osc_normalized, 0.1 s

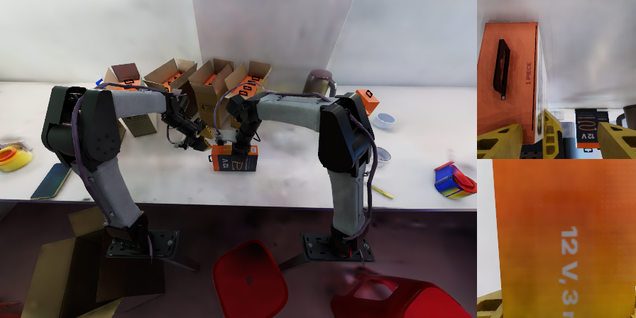R 312 22 84, -2 32 -95, 100 1 -2, 49. L 357 128 110, 2 -69 -72, 100 4 -1, 53. Camera -105 5 579, 62 1 -78, 2 -100 0

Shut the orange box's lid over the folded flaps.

[0.000, 0.000, 0.000, 0.000, 0.000, 0.000, 0.91, 0.000, 0.000, 0.000, 0.000, 0.000, 0.000, -0.10]
